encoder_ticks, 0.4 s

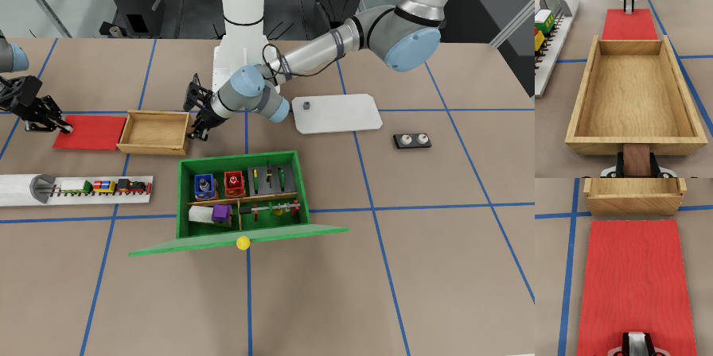R joints 47 -111 90 -12 129 -20, 292 -605 33, 2 34 -94, 100 -7 0, 19. L joints -18 -144 -62 -149 -110 5, 321 -185 37, -5 -64 -76, -100 7 0, 27. Camera 804 7 707, -41 7 -91, 6 100 5
2579,785,3069,1909,3515,1825,19,1842,405,1344,351,797,2104,27

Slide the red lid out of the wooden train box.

2572,790,3058,1919,3509,1829,0,1842,405,1344,351,797,2104,0
